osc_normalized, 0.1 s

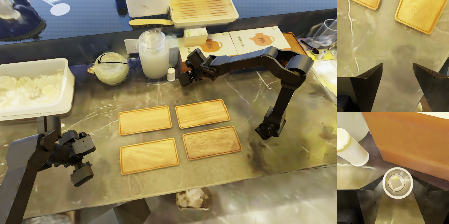R 427 -272 33, 57 -3 -82, -5 -100 0, 43. L 263 320 106, 0 -14 -99, -100 -3 0, 56. Camera 23 105 732, 37 -21 -91, -51 -86 0

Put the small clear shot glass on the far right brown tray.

[0.000, 0.000, 0.000, -0.002, 0.000, 0.006, 0.20, 0.000, 0.000, 0.000, 0.000, 0.000, 0.000, -0.30]
